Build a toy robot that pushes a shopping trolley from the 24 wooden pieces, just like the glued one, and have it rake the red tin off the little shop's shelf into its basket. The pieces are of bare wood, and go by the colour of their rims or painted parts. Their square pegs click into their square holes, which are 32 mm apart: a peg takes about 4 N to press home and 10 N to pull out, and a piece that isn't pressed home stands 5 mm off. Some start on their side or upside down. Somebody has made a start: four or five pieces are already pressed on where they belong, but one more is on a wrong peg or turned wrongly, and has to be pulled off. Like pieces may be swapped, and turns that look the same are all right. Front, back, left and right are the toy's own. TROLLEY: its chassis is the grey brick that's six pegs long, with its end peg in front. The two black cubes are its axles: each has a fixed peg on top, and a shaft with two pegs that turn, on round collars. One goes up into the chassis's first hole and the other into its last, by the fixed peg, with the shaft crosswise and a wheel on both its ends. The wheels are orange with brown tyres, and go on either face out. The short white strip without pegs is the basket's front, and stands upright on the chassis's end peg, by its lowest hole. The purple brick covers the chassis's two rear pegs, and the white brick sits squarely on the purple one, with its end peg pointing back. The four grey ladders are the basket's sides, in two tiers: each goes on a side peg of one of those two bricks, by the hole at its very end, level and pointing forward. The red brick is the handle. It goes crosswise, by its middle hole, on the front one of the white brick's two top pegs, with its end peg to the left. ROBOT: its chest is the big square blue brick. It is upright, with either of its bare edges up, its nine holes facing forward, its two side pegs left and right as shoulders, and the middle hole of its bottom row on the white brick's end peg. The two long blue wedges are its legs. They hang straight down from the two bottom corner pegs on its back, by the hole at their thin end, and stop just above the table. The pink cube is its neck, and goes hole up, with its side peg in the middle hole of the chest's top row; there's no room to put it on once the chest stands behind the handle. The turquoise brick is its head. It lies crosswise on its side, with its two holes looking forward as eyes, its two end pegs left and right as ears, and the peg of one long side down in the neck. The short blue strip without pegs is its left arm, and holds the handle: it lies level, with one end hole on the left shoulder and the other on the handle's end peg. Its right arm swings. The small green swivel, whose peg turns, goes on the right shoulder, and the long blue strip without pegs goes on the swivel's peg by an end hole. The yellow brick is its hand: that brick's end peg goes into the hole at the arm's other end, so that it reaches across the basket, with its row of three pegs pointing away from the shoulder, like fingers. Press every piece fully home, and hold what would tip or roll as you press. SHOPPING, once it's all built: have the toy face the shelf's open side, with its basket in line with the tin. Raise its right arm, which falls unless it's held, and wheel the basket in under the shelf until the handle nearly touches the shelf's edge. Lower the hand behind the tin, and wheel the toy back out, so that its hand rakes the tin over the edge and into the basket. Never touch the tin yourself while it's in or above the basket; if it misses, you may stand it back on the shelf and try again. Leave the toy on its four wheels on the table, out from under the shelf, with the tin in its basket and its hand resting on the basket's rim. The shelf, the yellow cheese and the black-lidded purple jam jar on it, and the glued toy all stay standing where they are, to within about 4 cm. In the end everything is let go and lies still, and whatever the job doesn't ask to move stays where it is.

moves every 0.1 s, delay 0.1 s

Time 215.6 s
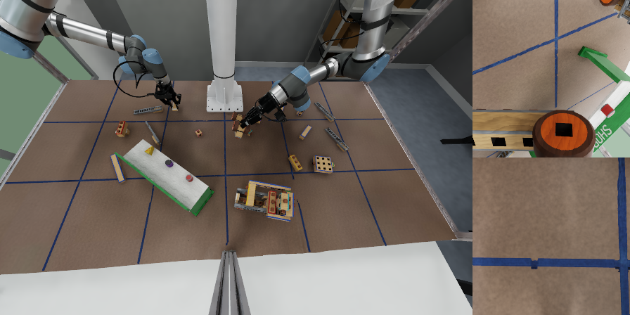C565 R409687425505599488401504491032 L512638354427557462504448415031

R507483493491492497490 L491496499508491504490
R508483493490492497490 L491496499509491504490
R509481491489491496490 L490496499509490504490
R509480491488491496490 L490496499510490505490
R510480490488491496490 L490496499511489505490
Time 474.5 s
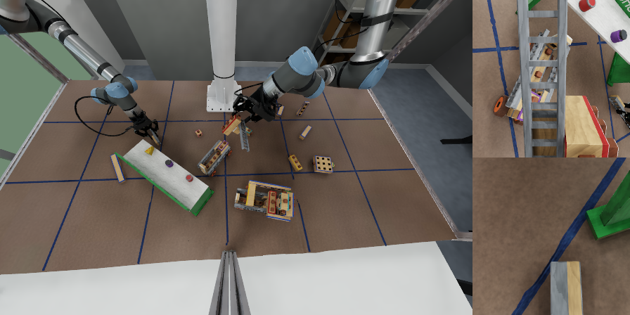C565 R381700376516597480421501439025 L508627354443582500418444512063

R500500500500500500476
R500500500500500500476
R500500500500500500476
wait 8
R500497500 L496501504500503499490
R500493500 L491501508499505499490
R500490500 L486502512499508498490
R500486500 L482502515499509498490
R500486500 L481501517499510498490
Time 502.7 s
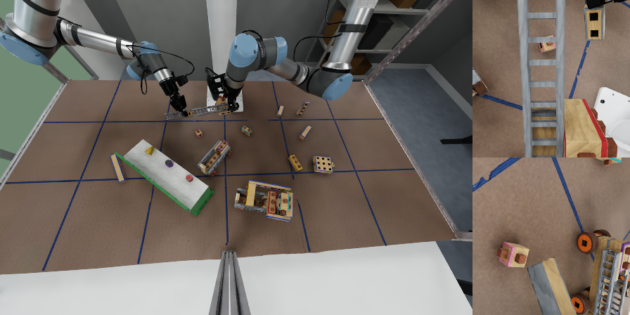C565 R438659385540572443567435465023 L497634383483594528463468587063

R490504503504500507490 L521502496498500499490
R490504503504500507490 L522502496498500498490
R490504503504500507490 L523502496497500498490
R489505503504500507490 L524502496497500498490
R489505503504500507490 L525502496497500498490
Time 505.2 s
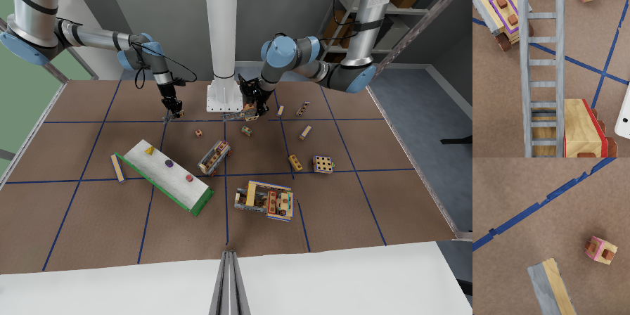C565 R423667391508592462587474457023 L531639379490598518462480590063

R492503502504500506490 L521501496497500499490
R492503503504500507490 L522501496497500499490
R492503503504499507490 L523502496497500499490
R492503503504499508490 L524502496497500499490
R491503503504499508490 L525502496497500499490
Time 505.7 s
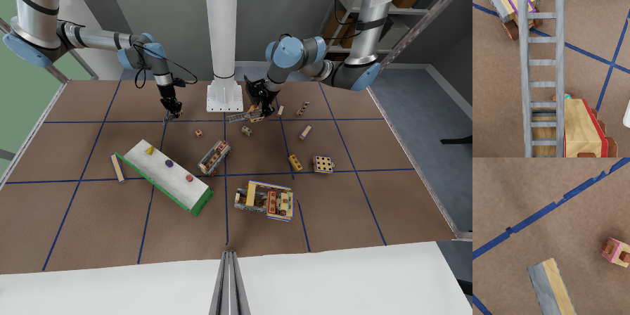C565 R421669392502594466588482456023 L537640378491598516461482590063

R491503503505500508490 L525502496497501499490
R493502502504500506490 L521501496497501499490
R493503502504500506490 L521501496497501499490
R493503502504500506490 L521501496497500499490
R492504502504500507490 L522502496497500499490
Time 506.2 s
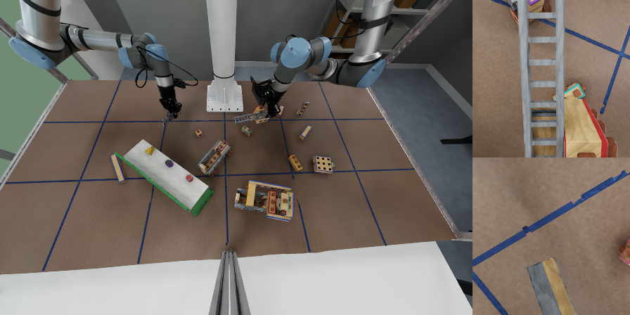C565 R418670393495595470589491456023 L544640378492599513462485591063

R491504502504500508490 L523502496497500498490
R490505503504500508490 L524502496497500498490
R490505503504499508490 L524502496497500498490
R490505503505499508490 L525502496497500499490
R492504502504499507490 L521501496
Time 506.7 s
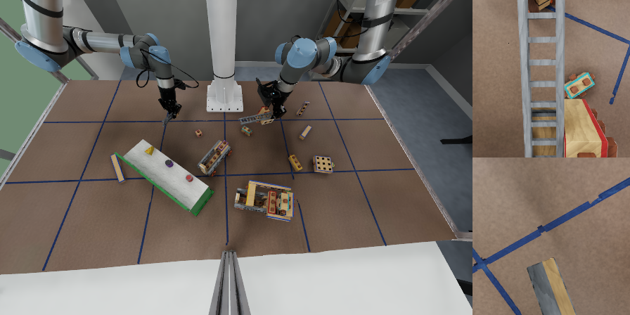C565 R415672394488596474590500457023 L551641377494599511461488591063

R493504502504500507490 L521501496497500499490
R493504502504500507490 L521501496
R492504502504500507490 L522501496497500499490
R491504502504500507490 L523502496497500499490
R491505502504500508490 L524502496497501499490
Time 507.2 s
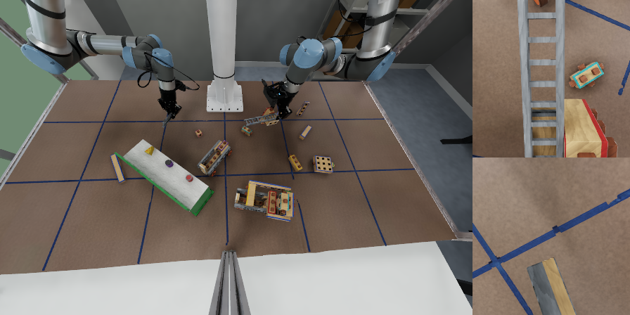C565 R413673394481596479590509457023 L558642376495599509461490591063

R491505502504500508490 L524502496497501499490
R491505503505500508490 L525502496497501499490
R493504502504500507490 L520501496
R493504502504499506490 L520501496
R493504502504499507490 L521501496498500499490
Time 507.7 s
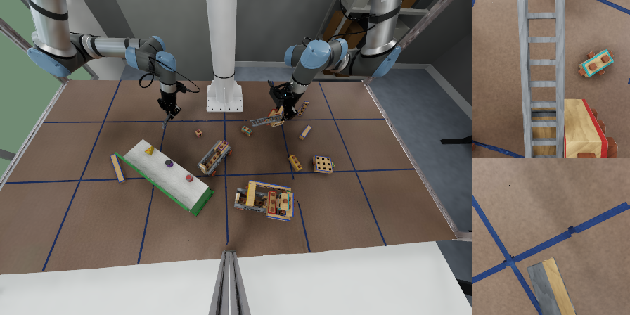C565 R410675395473595483589518458023 L565643375496600507461492592063

R492504502504499507490 L522501496
R492504502504500508490 L523502496497500498490
R492505502504500508490 L524502496497500498490
R491505502504500508490 L524502496497500499490
R491505502505500508490 L525502496
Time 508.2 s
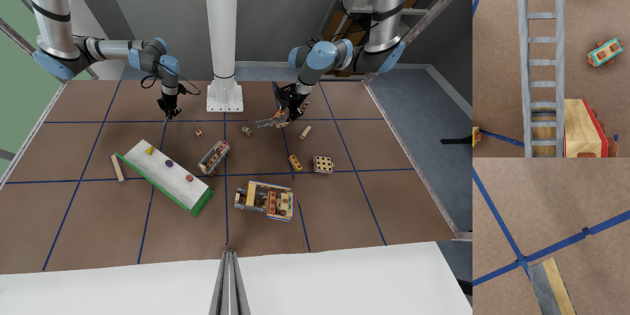C565 R408676396466593486588526460023 L571644374498600505461495592063

R493504502504500506490 L520501496
R493504502504500507490 L521501496498500499490
R493504502504500507490 L520501497
R492505502504500508490 L521501497
R492506502505499508490 L523501497498500499490
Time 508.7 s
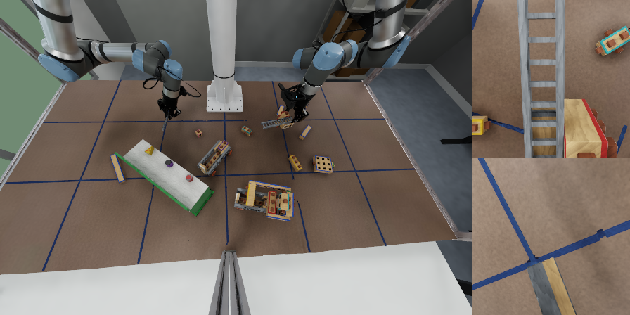C565 R406678397459591490586534462023 L578645373498600503461496592063

R492506502505499508490 L524501496
R492506503505499509490 L524502496498500499490
R492505502504500508490 L523502496
R491507503505500510490 L523502496498501499490
R490508503506500511490 L523502496
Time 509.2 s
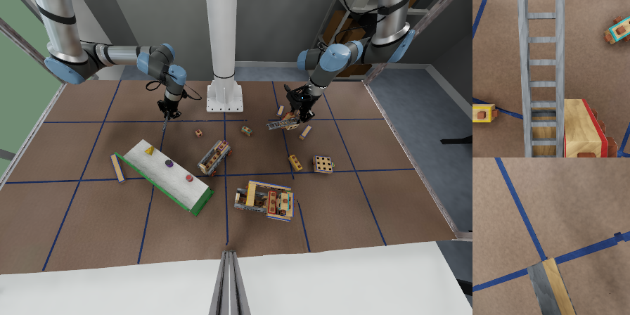C565 R403680398451587494583544464023 L585646372499600502461498592063

R489509503507499512490 L524502496
R488510504508499513490 L524502496498500499490
R491508503506499511490 L519502497
R491510503507500512490 L513501498
R491511503507500513490 L508501498
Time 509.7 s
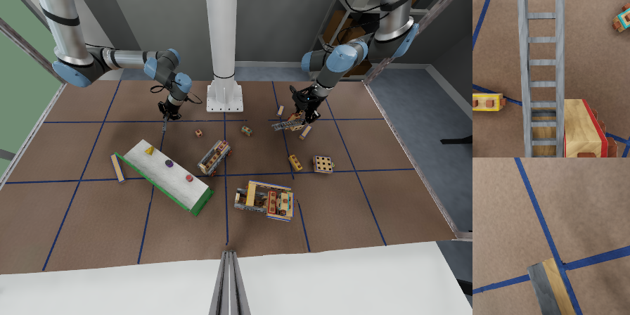C565 R400682399441581500577556469023 L591646372500600501461499592063

R490513503507500514490 L504500498
R490513503507499513490 L503500498
R492513502507499512490 L502500499
R494512502506499511490 L501500499
R495512501506500510490
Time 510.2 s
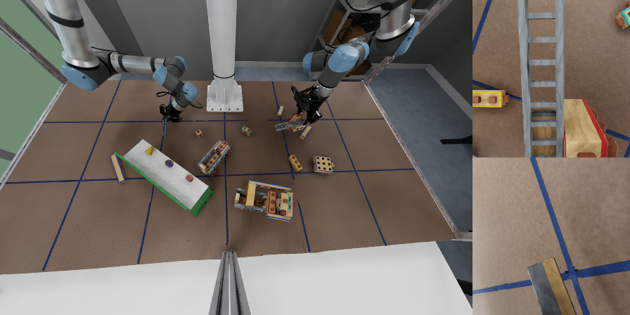C565 R397687400430571505568569475023 L593646371500600500461500592063

R496511501505500509490
R497510501505500508490
R498509501504500507490
R498508500503500506490
R499508500502500504490
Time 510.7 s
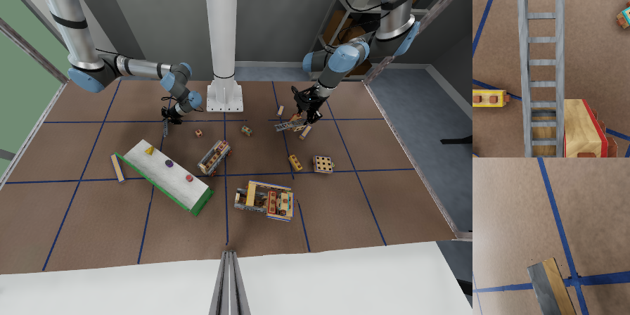C565 R396690401425565508563575478023 L593646371500600500461500592063

R499507500502500503490
R500507500
R500506500
R501505500
R501505500
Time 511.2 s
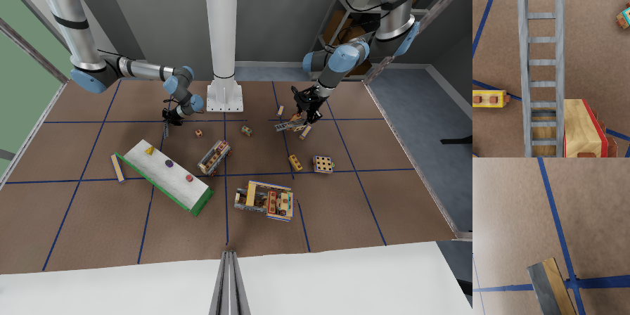C565 R396692400423563509561577479023 L593646371500600500461500592063

R501505500
R501504500
R501504501
R501504501
R501504501
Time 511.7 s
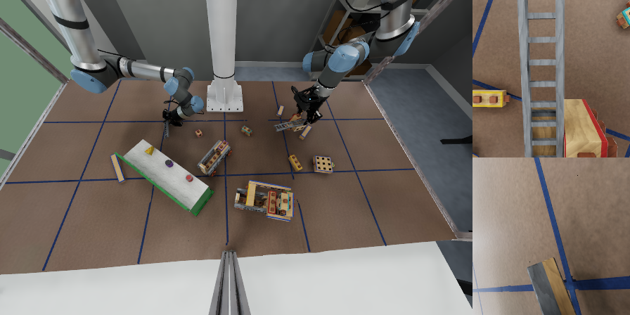C565 R396693400423563509561577480023 L593646371500600500461500592063

R501504501
R501504500
R501504500
R501504500
R501504500
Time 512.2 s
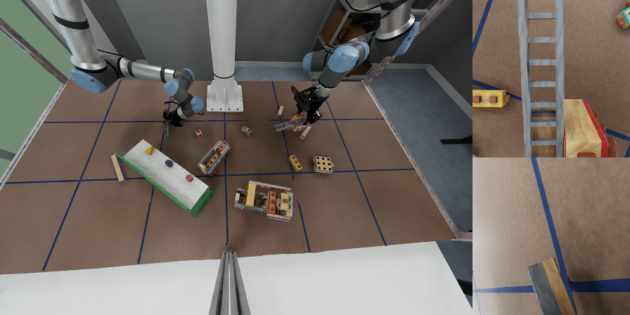C565 R396695400423563509561577480023 L592646371500600500461500592063

R501503500
R501502501
R501501501500500500514
R501500501500500500514
R501500500500500500514
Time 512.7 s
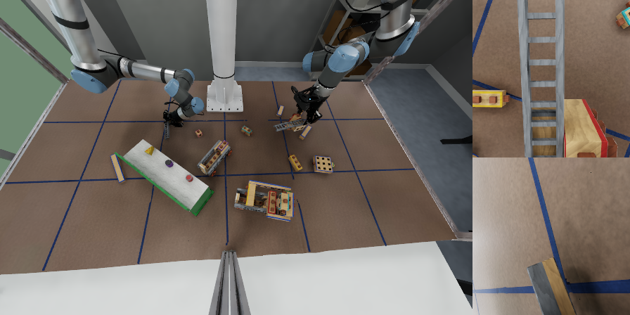C565 R396695401423563509561577480023 L592646371500600500461500592063

R501500500500500500514
R501499500500500500514
hold
hold
hold
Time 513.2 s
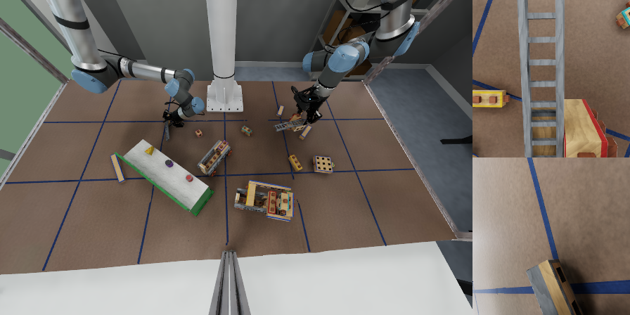C565 R396695401423563509561577480037 L592646371500600500461500592063

hold
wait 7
R502500499
R505500499
R508499499
R511498498
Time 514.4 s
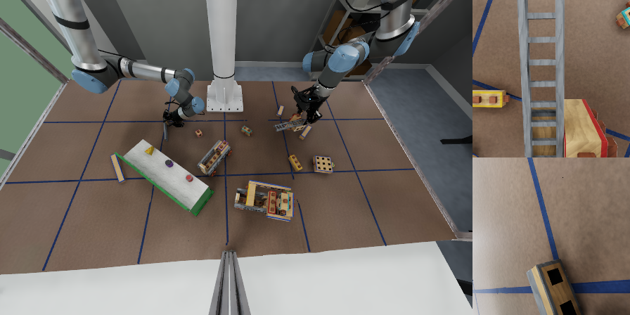C565 R397695401423563509561577480037 L592646371500600500461500592063

R515496498
R518495498
R515495498
R515494498
R514493498
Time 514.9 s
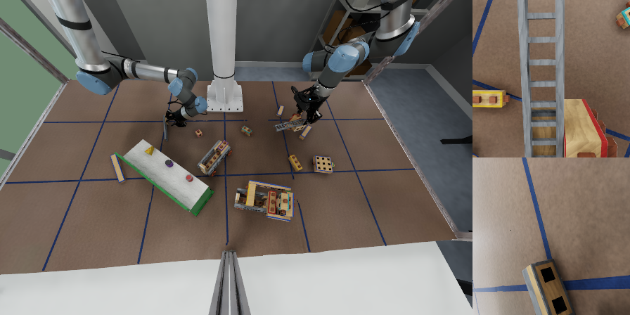C565 R401694400423563509561577480037 L592646371500600500461500592063

R514493498
R512494498
R515490497
R518485496
R520479496
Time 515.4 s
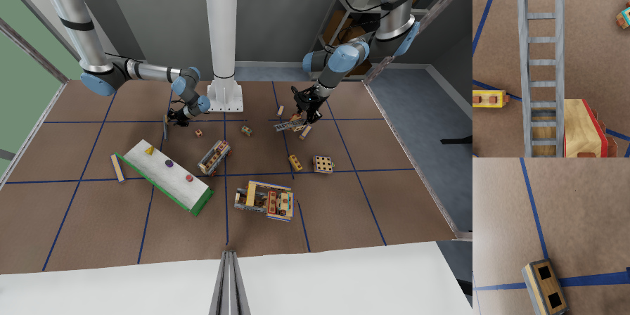C565 R406691400423563509561577480037 L592646371500600500461500592063

R520474496
R516478497
R511484498
R506490498
R503495498
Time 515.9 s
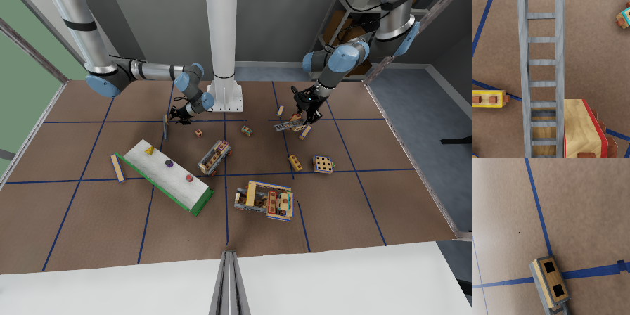C565 R411686399423563509561577480037 L592646371500600500461500592063

R501497498
R501499498
hold
hold
hold
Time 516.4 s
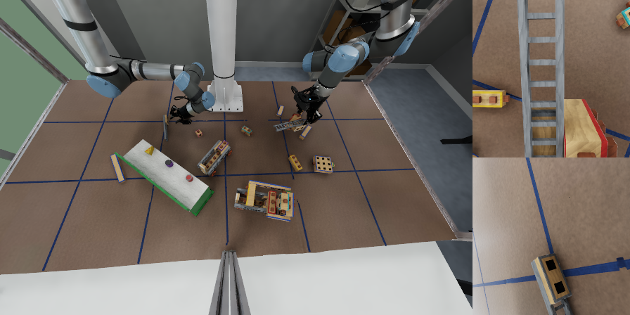C565 R411685399423563509561577480037 L592646371500600500461500592063

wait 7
R494501503501497493530
R490502504502494487530
R488502505503490481530
R487502506503488477530
R488502506503486475523
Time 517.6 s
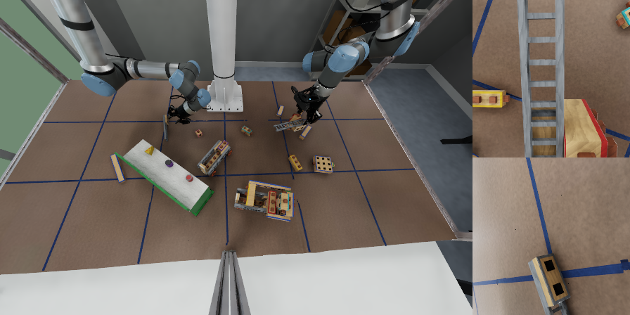C565 R408686399430571506570570484058 L592646371500600500461500592063

R488501506504486474508
R489501506504486474500
R490501505504485474500
R491500505504485474500
R491500505504486474500
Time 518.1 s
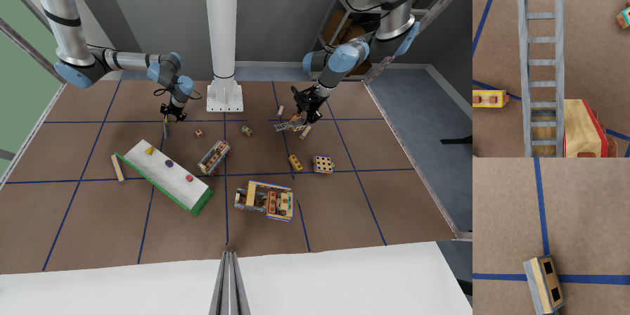C565 R404687401451587500587549498066 L592646371500600500461500592063

R494499505503489479500
R494499505503490481500
R495499504503491483500
R494499503502491483500
R496499502502493487500
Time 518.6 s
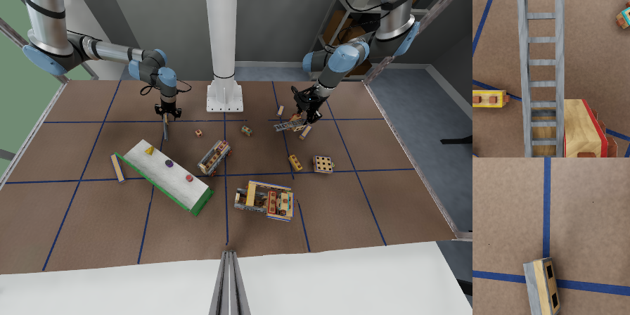C565 R402688402470596499595530510066 L592646371500600500461500592063

R496499502502494488500
R496499502502494489500
R496499502501494489500
R496499502501494489500
R496499502501495490500
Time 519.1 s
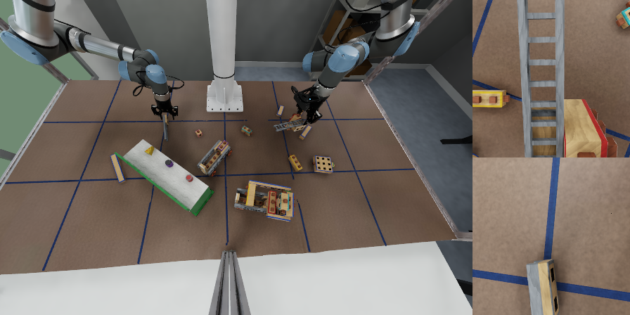C565 R401688403482598499597517517066 L592646371500600500461500592063

R497499502501496492500
R498499502501497493500
R498499501501497495500
R497500501501497495500
R497500501501497495500
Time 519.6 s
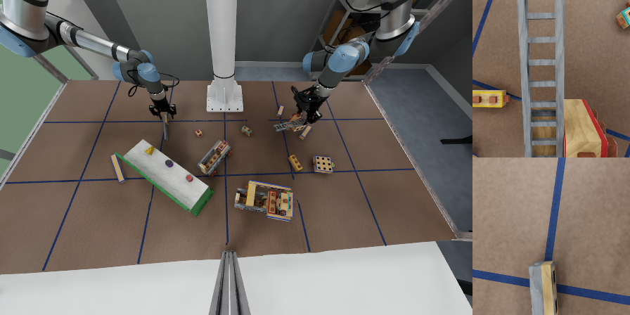C565 R400688403490600499597510521066 L592646371500600500461500592063

R497500501501498495500
R497500501501498495500
R497500501501498495500
R496500501501498496500
R496501501501497496500
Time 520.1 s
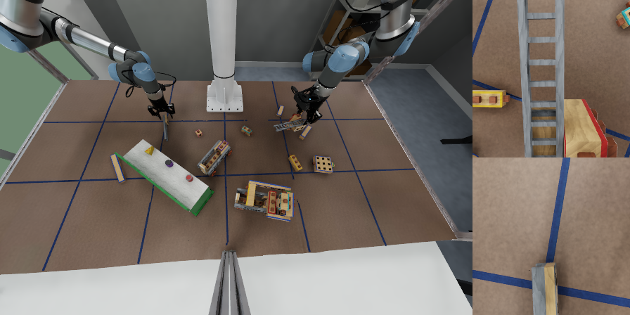C565 R399688404495600500597505523066 L592646371500600500461500592063

R496501502500497496500
R497501502500497496500
R498500501500498496500
hold
hold
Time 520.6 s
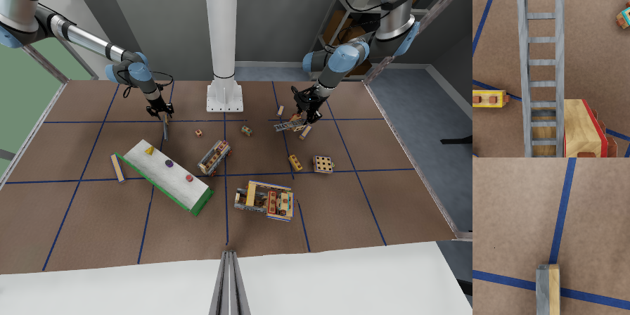C565 R398688404499600500597501526066 L592646371500600500461500592063

hold
hold
hold
hold
R499506500
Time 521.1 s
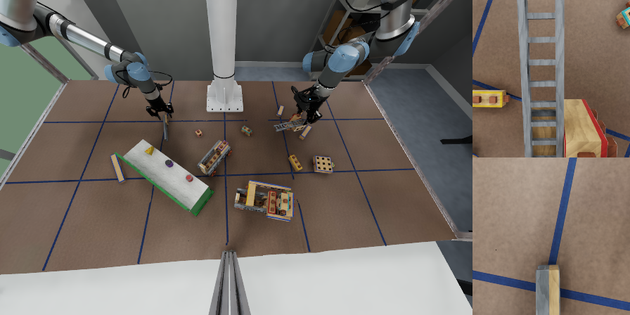C565 R398688404501600500597499526066 L592646371500600500461500592063

R497512501
R496517501
R497517502
R499519502
R500520501
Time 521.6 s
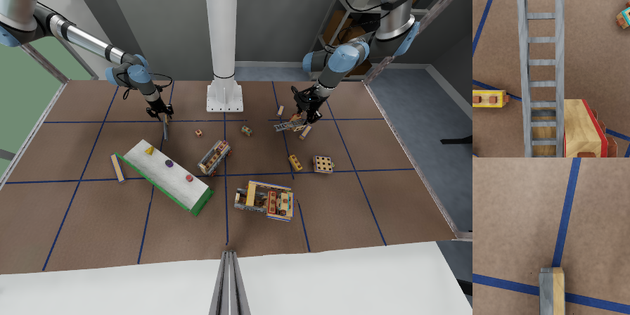C565 R396692404500600500597500526066 L592646371500600500461500592063

R501519501
R502519501
R502519501
R503515501
R504511501
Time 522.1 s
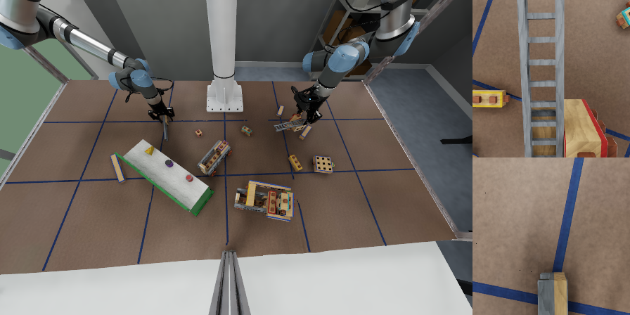C565 R396698405500600500597500526066 L592646371500600500461500592063

R505506502
R506502502
R506498502
R506496502
R507494502
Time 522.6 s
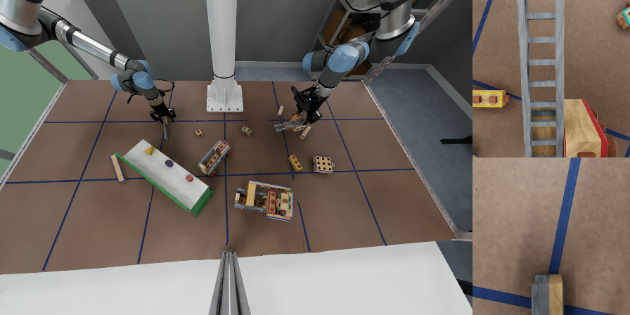C565 R397698405500600500597500526066 L592646371500600500461500592063

R508493502
R508492502
R508492502
R508493503
R508493503
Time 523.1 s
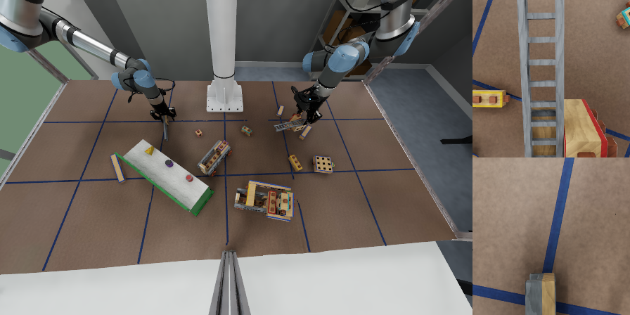C565 R399697405500600500597500526066 L592646371500600500461500592063

R509494503
R509494503
R509495503
R510495503
R510496503
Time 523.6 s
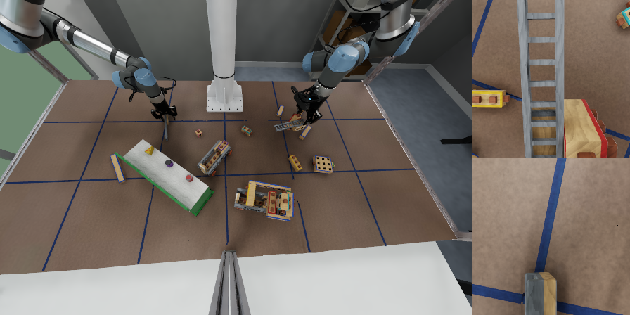C565 R401695406500600500597500526066 L592646371500600500461500592063

R510497503
R511498503
R512498504
R511498503
R512495503
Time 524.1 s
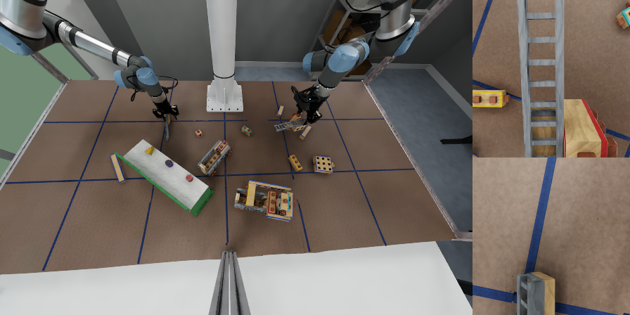C565 R404695406500600500597500526066 L592646371500600500461500592063

R512493503
R509483503
R506474502
R504477502
R502482501
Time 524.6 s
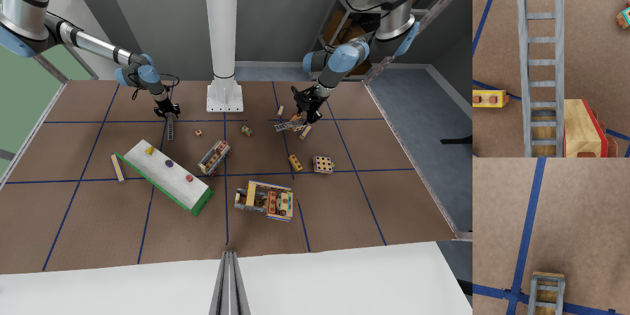C565 R406690407500600500597500526066 L592646371500600500461500592063

R501489500
R501494500
R500497500
R500498500
hold
